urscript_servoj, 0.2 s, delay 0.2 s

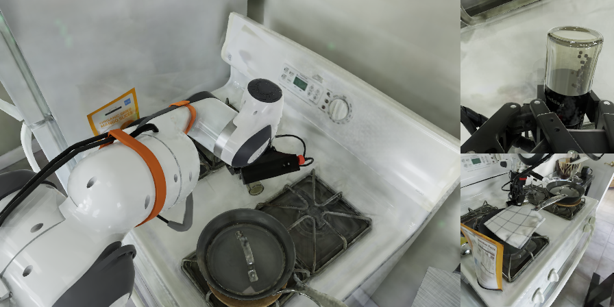R joints -12 37 25 -86 -6 127 -56, 725 134 30, 9 18 -98, -92 40 -1, 43. Camera 288 -301 791, 44 51 -74, 76 -65 0
servoj([-0.2080, 0.6511, 0.4378, -1.4976, -0.1069, 2.2213, -0.9833])
rq_move(131)

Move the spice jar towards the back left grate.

servoj([-0.2877, 0.6228, 0.5163, -1.5457, -0.0943, 2.1511, -1.2929])
rq_move(248)
